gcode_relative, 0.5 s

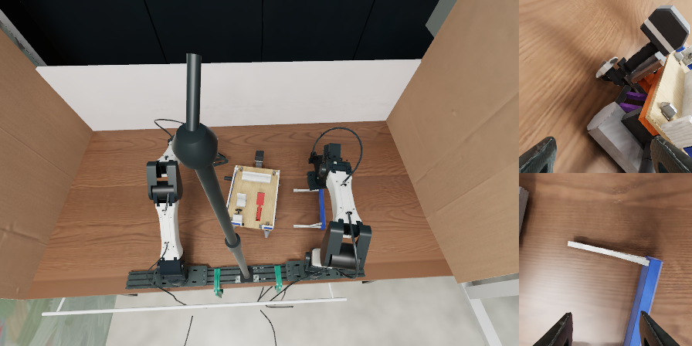R 304 -284 162, 34 5 -94, 10 -99 -2, 43. L 476 90 103, 2 -92 -39, -73 -28 62, 62. Camera -149 -35 1010, 51 -3 -86, -5 -100 0

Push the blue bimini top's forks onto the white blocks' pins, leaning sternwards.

T1 G91 G1 X-8.4 Y-14.0 Z-29.4 A-3.0 B2.5 C-5.2 S42.4
T2 G91 G1 X0.0 Y0.0 Z0.0 A0.0 B0.0 C0.0 S61.6
